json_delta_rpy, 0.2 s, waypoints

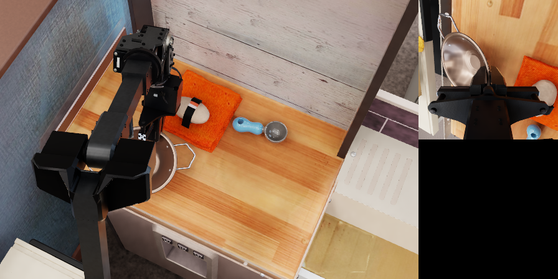R 292 115 57, -38 -8 -92, 90 18 -39, 6. Camera -14 -139 861, 38 20 -91, 46 -89 0

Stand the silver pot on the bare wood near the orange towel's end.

{"arm": {"position": {"x": -3.0, "y": 2.9, "z": -12.4}, "rotation": {"roll": -0.3, "pitch": 0.6, "yaw": 2.3}, "grip": 0.00}}
